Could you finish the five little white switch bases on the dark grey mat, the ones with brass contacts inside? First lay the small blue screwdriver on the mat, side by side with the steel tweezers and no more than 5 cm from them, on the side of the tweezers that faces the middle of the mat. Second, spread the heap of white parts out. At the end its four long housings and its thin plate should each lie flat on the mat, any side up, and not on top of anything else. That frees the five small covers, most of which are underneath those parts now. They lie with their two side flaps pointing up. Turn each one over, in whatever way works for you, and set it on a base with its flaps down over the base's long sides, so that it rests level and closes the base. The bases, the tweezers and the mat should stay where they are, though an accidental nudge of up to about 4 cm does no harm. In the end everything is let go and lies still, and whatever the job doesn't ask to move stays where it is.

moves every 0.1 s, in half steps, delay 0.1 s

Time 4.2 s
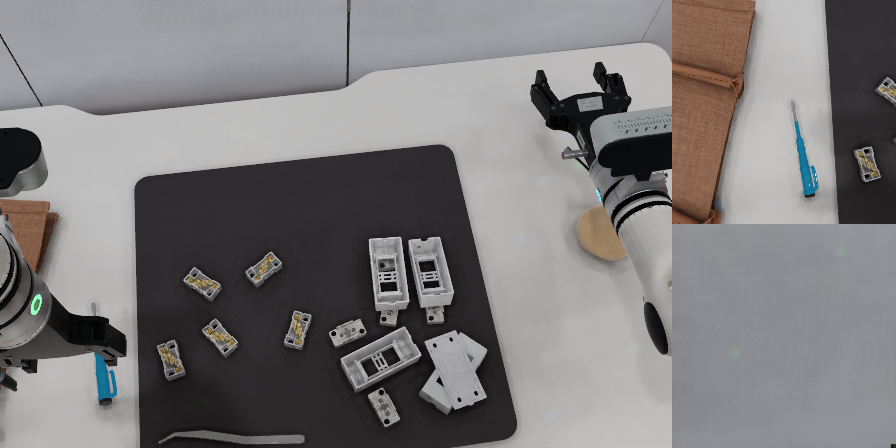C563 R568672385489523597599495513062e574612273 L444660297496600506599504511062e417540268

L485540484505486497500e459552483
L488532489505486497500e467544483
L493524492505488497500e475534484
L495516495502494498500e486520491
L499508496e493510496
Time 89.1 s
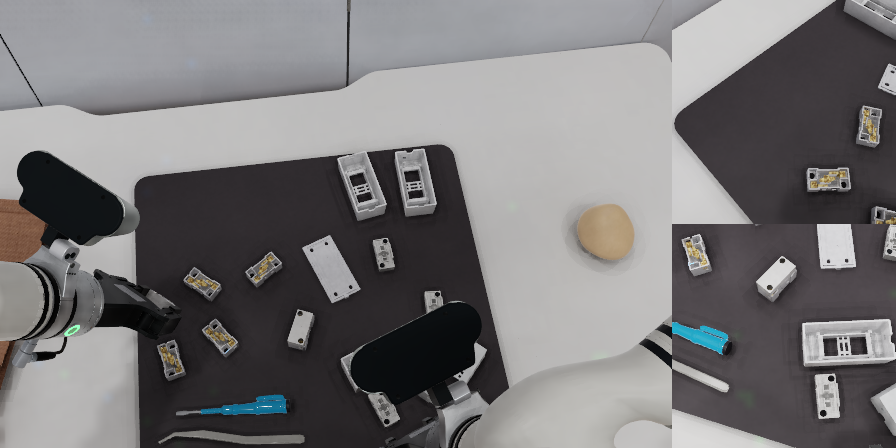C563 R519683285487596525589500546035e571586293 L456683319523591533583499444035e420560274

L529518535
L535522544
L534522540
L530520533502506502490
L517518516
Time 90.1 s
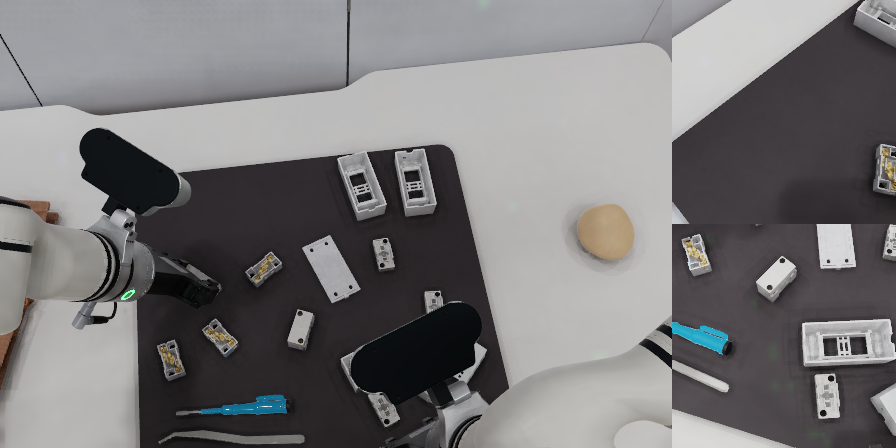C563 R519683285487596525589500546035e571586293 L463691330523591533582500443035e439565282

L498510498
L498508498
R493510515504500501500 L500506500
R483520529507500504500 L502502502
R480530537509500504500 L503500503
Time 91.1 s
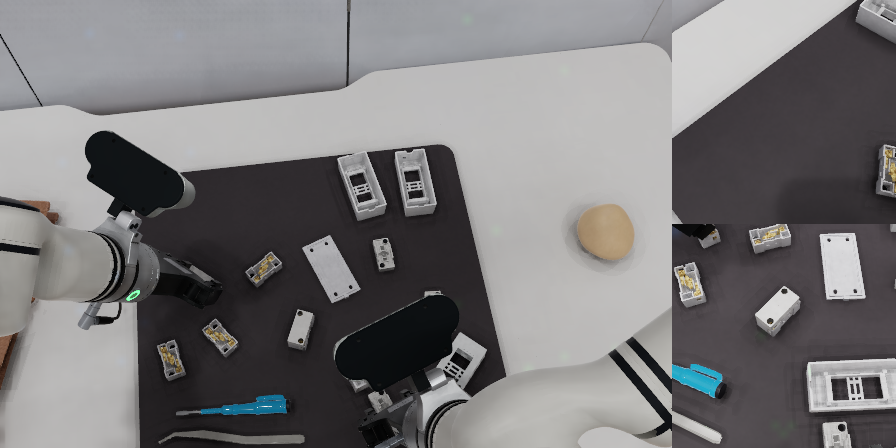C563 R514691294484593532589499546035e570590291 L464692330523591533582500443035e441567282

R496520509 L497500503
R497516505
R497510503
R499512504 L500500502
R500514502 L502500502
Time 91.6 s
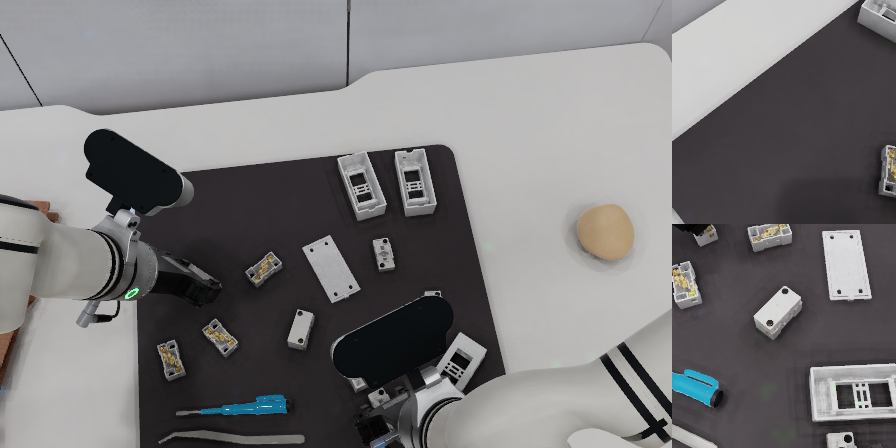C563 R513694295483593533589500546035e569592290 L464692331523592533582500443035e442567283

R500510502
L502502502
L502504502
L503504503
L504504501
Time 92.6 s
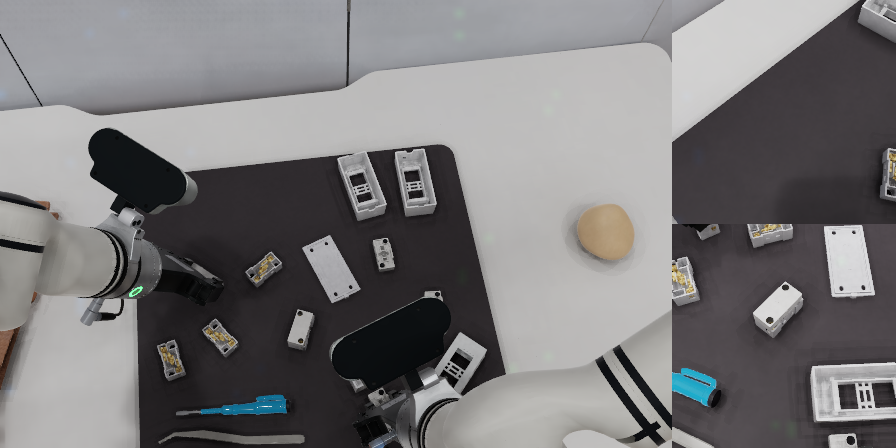C563 R513696296483593533589500546021e569593290 L464693331523592533582500443035e443568283

R500500500502500500481
R502500498500500500481
R502500500500500500481
hold
hold
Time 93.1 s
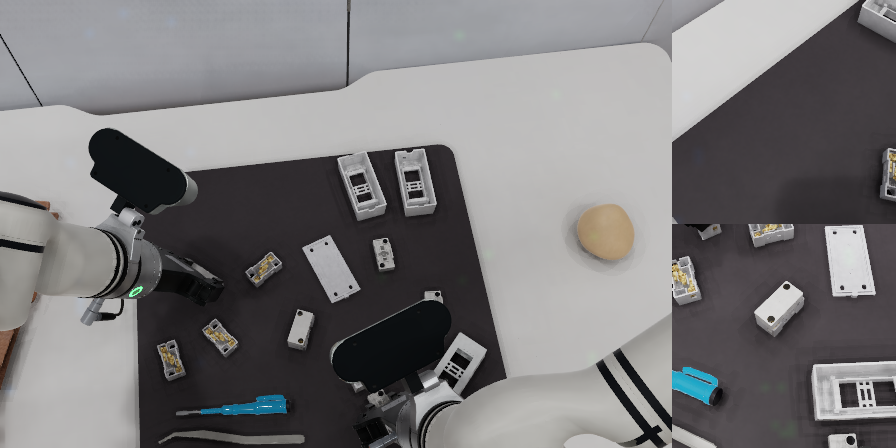C563 R513696295483593534589500546020e569593290 L464693331523592533582500443035e443568283

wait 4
L502500502500500500514
L502500502500500500514
L502502502500500500512
L500502500
hold
hold
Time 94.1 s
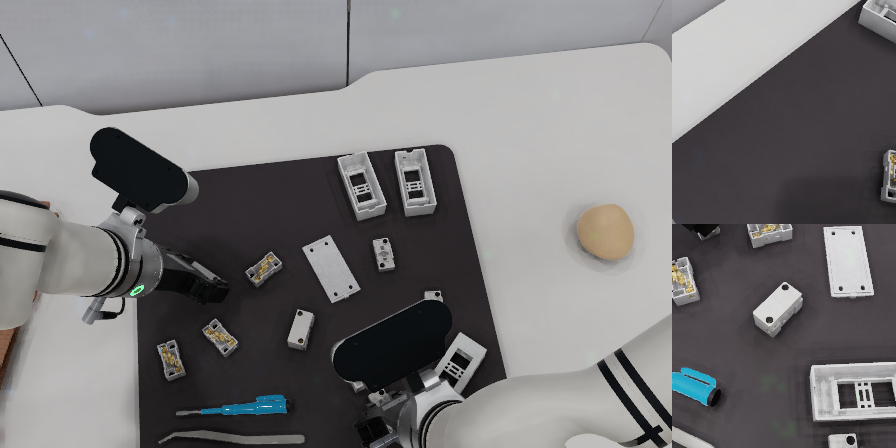C563 R513696296483593534589500546020e570593290 L464693332523592533582500443047e444568283

hold
R498484498 L500494500
R498468498498500502490 L500488500
R491460492490500506490 L498484500
R492462488486500509490 L498482502
R490474479477500513490 L498474498503498497500
R489488475472502516490 L499464494506498493500
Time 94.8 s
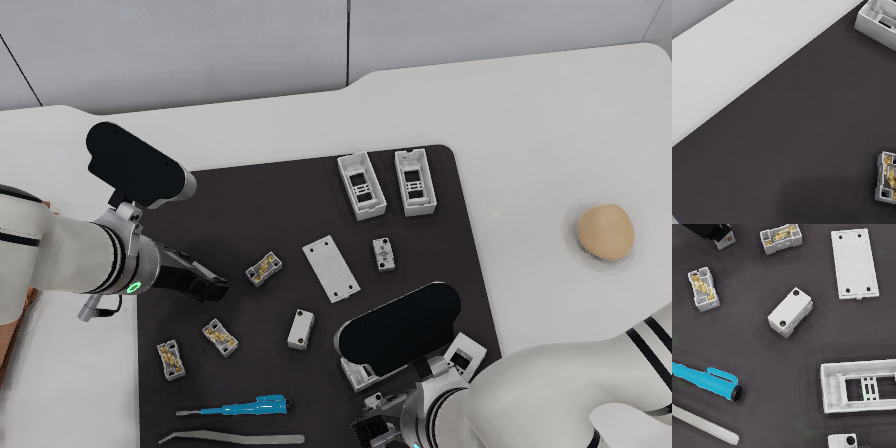C563 R512689292478594525588509546020e574588292 L465690331524591533582500442047e441566282

R489492477470504518490 L491458478508494483500
R489494473470504518490 L483452466509494475500
R486486481469508520490 L471454453511490470500
R486480481469508520490 L472458449515490466500e366538383
R484470490471510520490 L477464444514490464500
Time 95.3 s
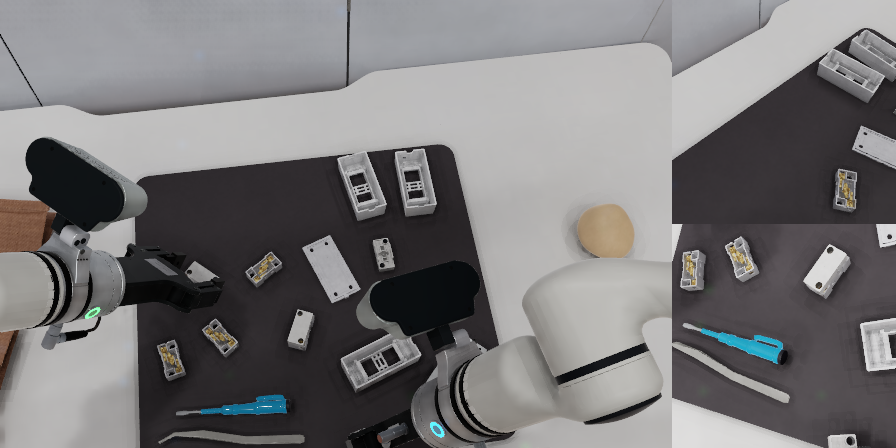C563 R508687283463593498586535538020e583581294 L466678325541581542580491441047e414566268

R479464493471510520490 L484464443512490464500
R478460499473510521490 L509460451515496466500e451532416
R473456502471514522490 L524460454516496465500e464542421
R482456498467518521490 L536464455516496465500
R498464491464516517490 L546464457514496464500
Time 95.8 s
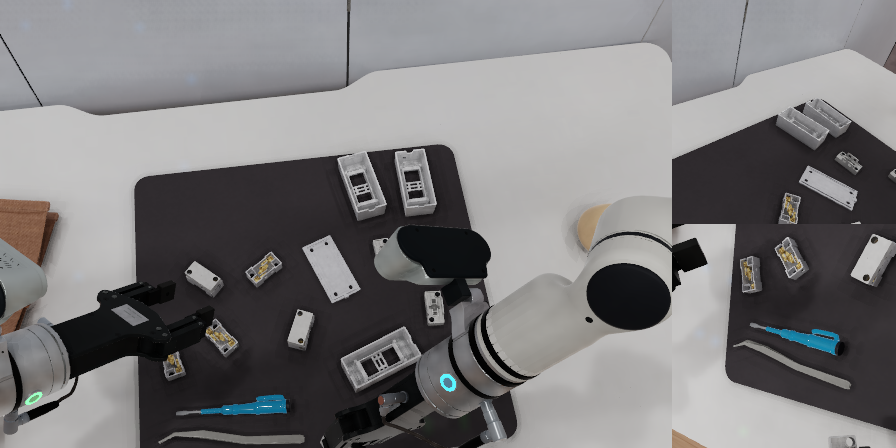C563 R501676281445581480578559522020e590577293 L468667313561557554577474441047e398575247

R494456501467514520490 L552462460514496464500
R487450505471514522490 L550462460516496465500
R484446507471514522490 L542460456516496465500
R482442508471512522490 L536458455516496465500
R484438517472512525490 L527456451516496465500
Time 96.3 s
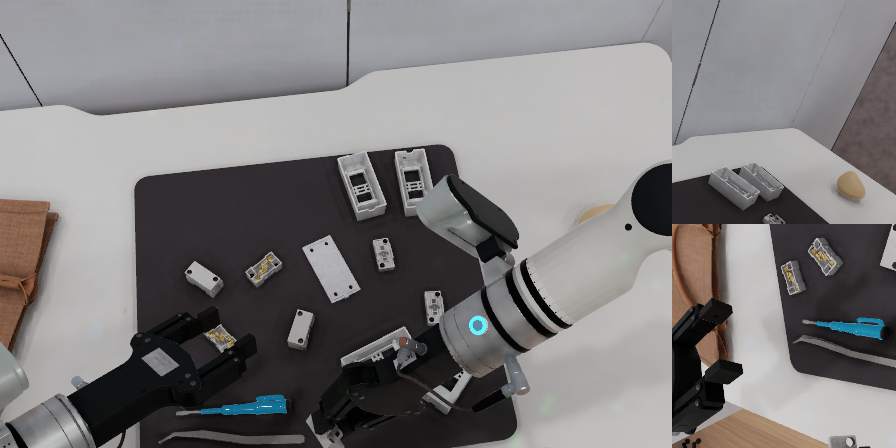C563 R498663284428561468566575496020e599588284 L480656302573527562567460438047e399588235

R485436521474512525490 L522454445516496465500
R487432532476514527490 L520454445515496466500
R488426536478512528490 L520454447515498466500
R491438531481510522490 L514468462511498476500
R493454521486506517490 L509484479505498485500
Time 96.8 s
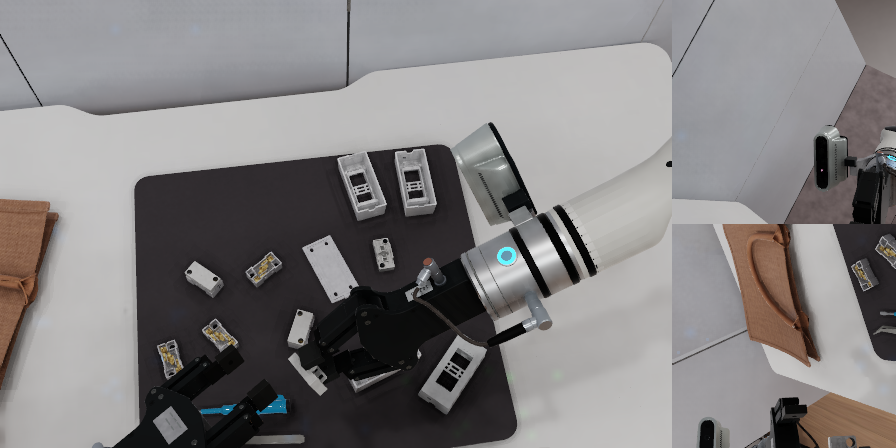C563 R495645292413536467546585473020e599593281 L485644290576496565556452432047e404600226

R495466515489506514490 L504488489504498491500
R493472513492504510490 L504492489503500495500
R494478509494502509490 L502494490501500496500
R494480507496502507490 L501498496
R493480505496502507490
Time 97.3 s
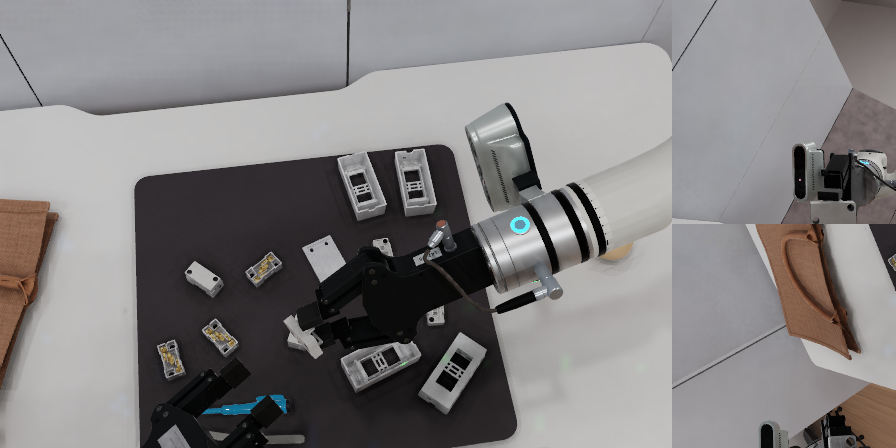C563 R495638296408525469536586464020e597595281 L486641287575489566553450431047e406603224

R495482505497502505490
R497486505495502505490
R496484507494502507490
R495486505497502505490
R494488501
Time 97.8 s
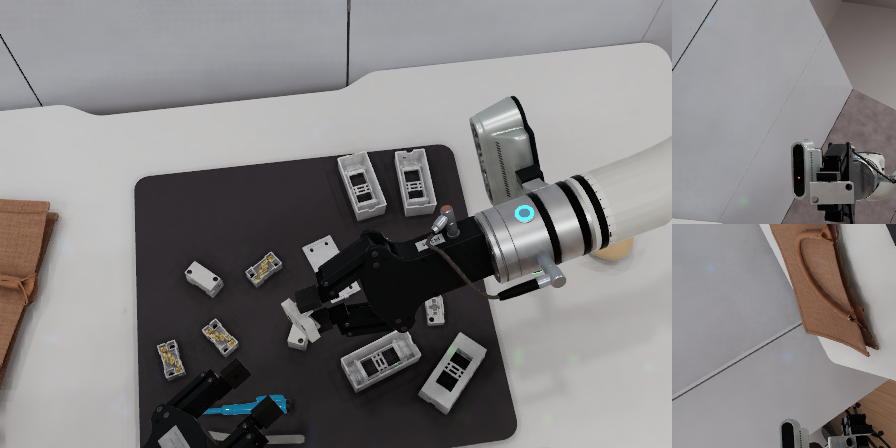C563 R495635298407520470531586461020e597596281 L486641287574489566553450431047e406603224

R496492499
hold
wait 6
L506490511
L511480523500500498500
L516468538
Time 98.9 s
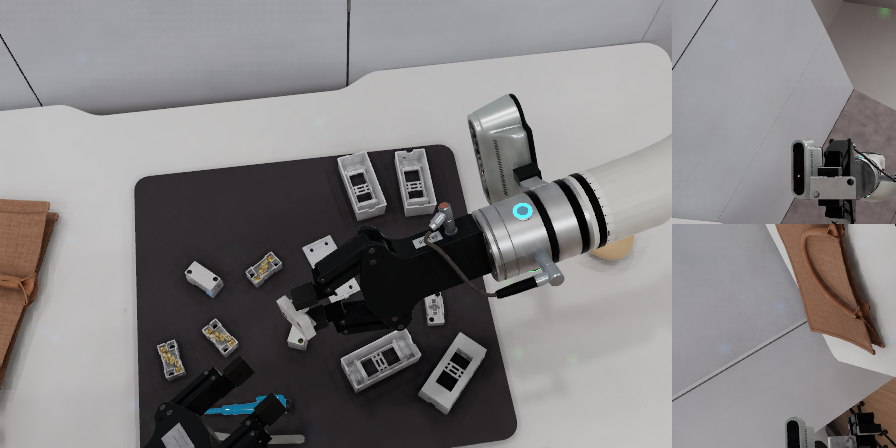C563 R494634298406519470530587460020e597596281 L487640288574488566552449432047e406603224

L519466543
L517474534
L514488521
L512496513
L510494512
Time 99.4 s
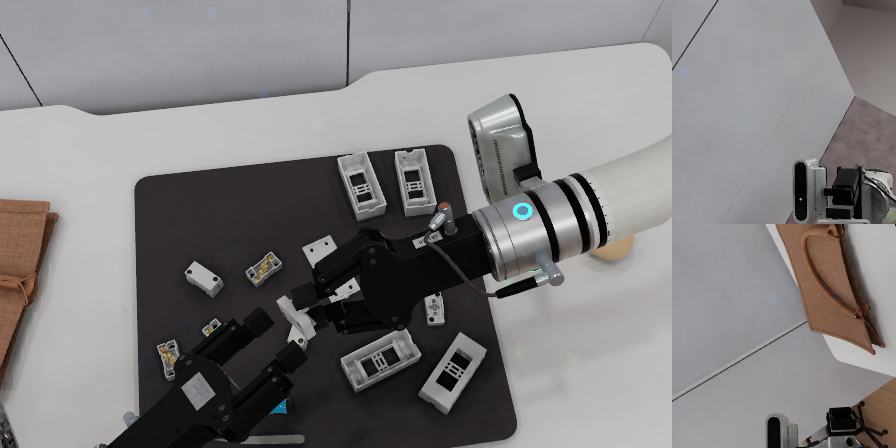C563 R494634298406519470530587460020e597596281 L491635295574488566552449432047e405601228

L506494510
L508496510
L510498510
L509498508
L503498505502500500460
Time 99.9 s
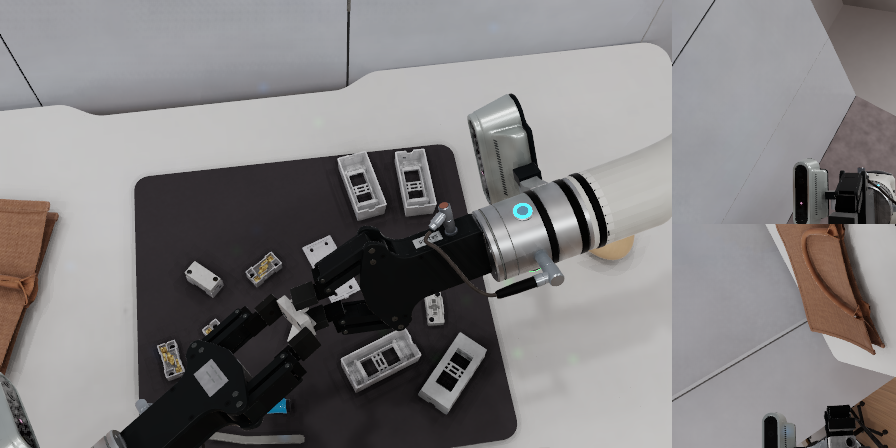C563 R494634298406519470530587460020e597596281 L494634297574488566552449432047e405601229

L500498502502500500460
L500500502502500500465
L500500502502500500465
L500500502502500500465
hold
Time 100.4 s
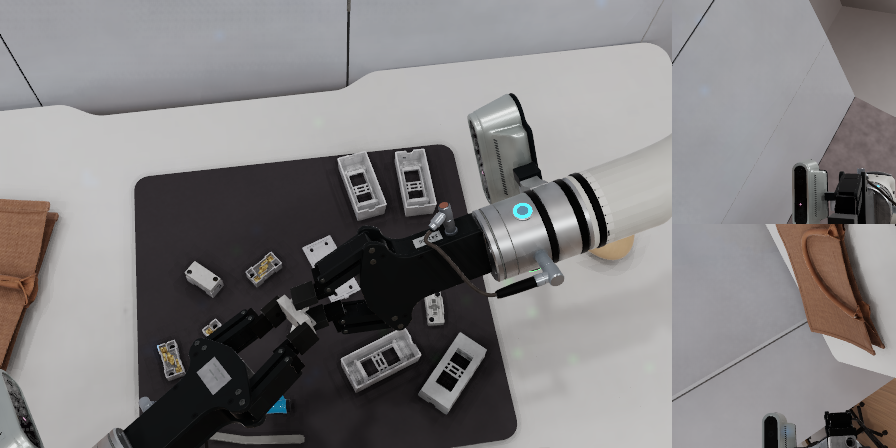C563 R494634298406519470530587461020e597596281 L494634298574487566552449431035e406601230

hold
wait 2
R500500498500500500517
R500500500500500500517
R500500500500498500514
hold
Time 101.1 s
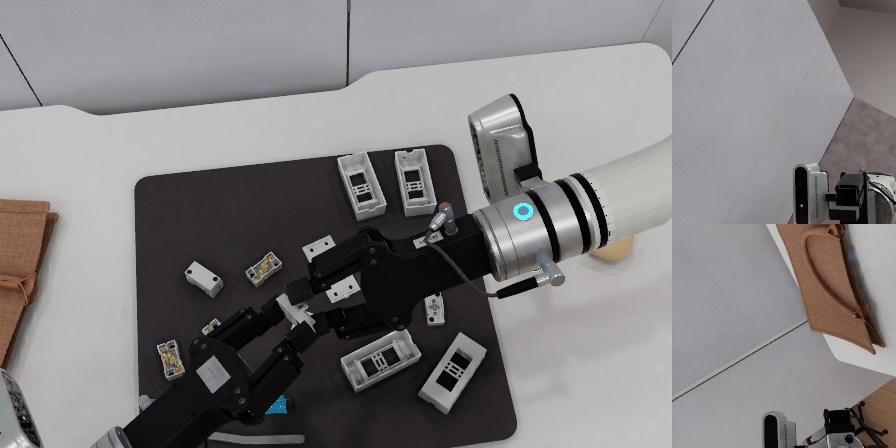C563 R494634298406519470530587460034e597596281 L494634298574487566552450431035e406602230

hold
hold
hold
R517498506 L491500494
R534494511 L482502488
R548504516503500495500 L478516487496502509490
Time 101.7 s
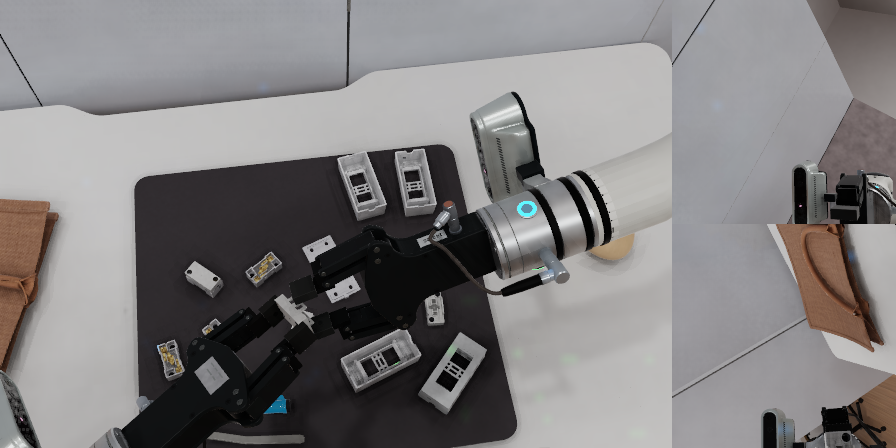C563 R496633298407519469531587461035e597595281 L493633297574487566552450431035e405601230

R552516513504500489500 L479528491493504515490
R538544504510498480500 L487542503491506525490
R522564494514494472500 L497554514489506532490
R506570489517494471500 L502556517489506534490
R500568490518494471500 L502554519487506532490
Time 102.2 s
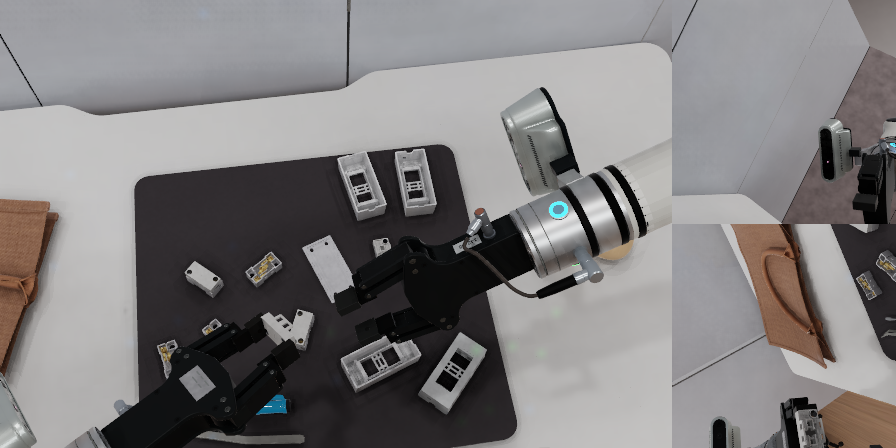C563 R504643299412535469545584469035e600592282 L490644297577507563559455432035e401594232

R502546492512494480500 L501534513491504521490
R502544498512494480500 L497534512493506521490
R504562499516494473500 L495548513489506530490
R508564502523492470500 L484554517486506536490
R510558510525492471500 L477550511487508534490
